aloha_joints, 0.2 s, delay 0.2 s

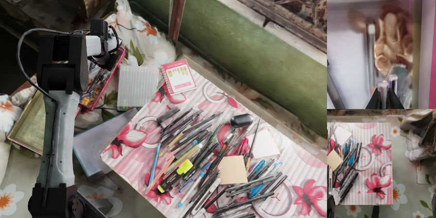R joints -13 78 99 -85 -6 -12, 274 -276 418, 45 0 -89, 0 -100 0, 98. L joints 38 169 115 -18 -6 28, 417 582 -113, 17 27 -95, 21 -95 -24, 8. Camera 161 77 774, 26 21 -94, 62 -78 0
[0.664, 2.956, 2.014, -0.319, -0.109, 0.490, 0.09, -0.232, 1.353, 1.725, -1.483, -0.111, -0.209, 1.00]

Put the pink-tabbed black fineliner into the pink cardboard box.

[0.674, 2.961, 2.024, -0.320, -0.108, 0.493, 0.24, -0.232, 1.353, 1.725, -1.483, -0.111, -0.209, 1.00]
